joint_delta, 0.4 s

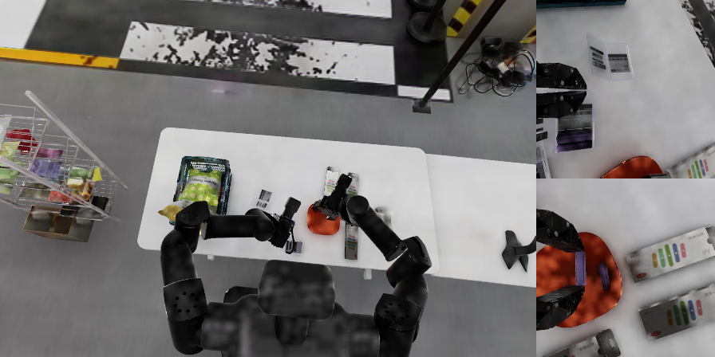R joints -45 -31 62 -72 -128 26 -67, 455 -163 59, 8 3 -100, -44 -90 -6, 48. L joints -62 24 -102 -93 106 21 70, 415 41 78, 47 8 -88, -32 -91 -25, 2. Camera 36 59 1457, 37 2 -93, 8 -100 1

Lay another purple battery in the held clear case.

R641515365392362225472495 L500500500500500500500498
